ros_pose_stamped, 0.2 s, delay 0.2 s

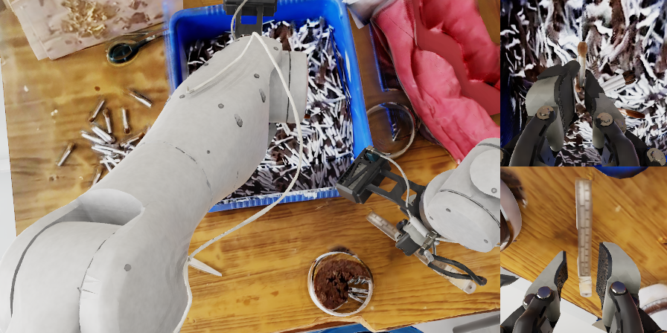R 360 -203 58, 9 9 -99, 67 -74 0, 27. L 608 -34 98, 49 -9 -87, -18 -98 0, 4. Camera 190 45 962, 31 -5 -95, -15 -99 0
right_pose: {position: {x: 0.3602, y: -0.2030, z: 0.0582}, orientation: {x: -0.930, y: -0.361, z: -0.058, w: 0.024}}
right_gripper: {position: 0.0266}
left_pose: {position: {x: 0.6084, y: -0.0343, z: 0.0978}, orientation: {x: 0.962, y: -0.087, z: 0.257, w: 0.023}}
left_gripper: {position: 0.0038}

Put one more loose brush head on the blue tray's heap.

right_pose: {position: {x: 0.3604, y: -0.2032, z: 0.0584}, orientation: {x: -0.930, y: -0.361, z: -0.058, w: 0.024}}
right_gripper: {position: 0.0268}
left_pose: {position: {x: 0.6123, y: -0.0433, z: 0.0799}, orientation: {x: 0.960, y: -0.110, z: 0.257, w: 0.029}}
left_gripper: {position: 0.0000}
